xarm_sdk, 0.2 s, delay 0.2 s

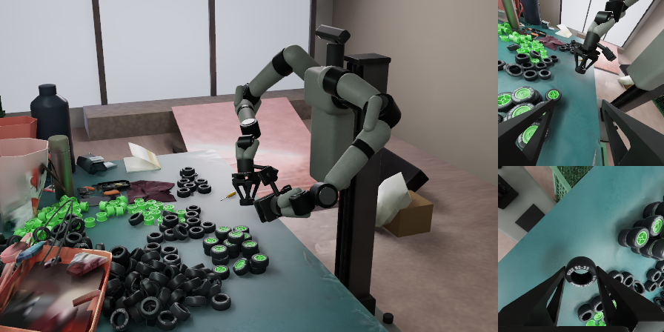R 322 67 74, 5 34 -94, 66 70 29, 50. L 336 292 159, -3 -95 -31, -95 -6 29, 73. Camera 907 1704 827, -32 -88 -34, -94 34 0
right.set_servo_cartesian([321.8, 66.5, 74.0, 163.1, -11.1, 140.0])
right.set_gripper_position(468)
left.set_servo_cartesian([336.0, 291.9, 158.9, 137.2, -64.6, -46.1])
left.set_gripper_position(693)

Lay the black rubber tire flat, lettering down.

right.set_servo_cartesian([325.5, 55.7, 91.4, 147.3, -20.7, 146.2])
right.set_gripper_position(409)
left.set_servo_cartesian([335.8, 265.3, 157.6, 131.9, -66.1, -40.7])
left.set_gripper_position(704)
